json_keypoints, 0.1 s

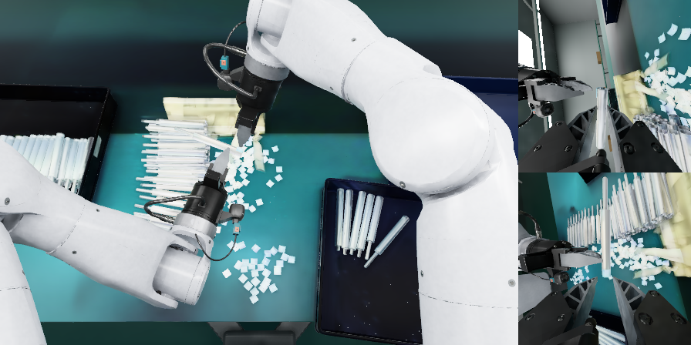R 456 27 174, -35 27 -90, 89 -20 -41, 23. L 440 67 146, 96 -29 -5, 0 16 -99, 15. Camera 107 -3 750, 43 0 -90, 0 -100 0
{"right": {"points": [498.0, -4.8, 281.6, 436.7, 31.4, 182.6, 474.9, 22.7, 165.1]}, "left": {"points": [325.7, 101.9, 151.8, 440.5, 70.3, 129.3, 440.5, 64.7, 163.4]}}

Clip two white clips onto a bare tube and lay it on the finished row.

{"right": {"points": [499.0, -4.6, 283.5, 438.7, 30.6, 183.6, 476.8, 21.8, 166.6]}, "left": {"points": [325.7, 101.9, 152.0, 440.5, 69.0, 136.6, 440.5, 65.8, 156.3]}}
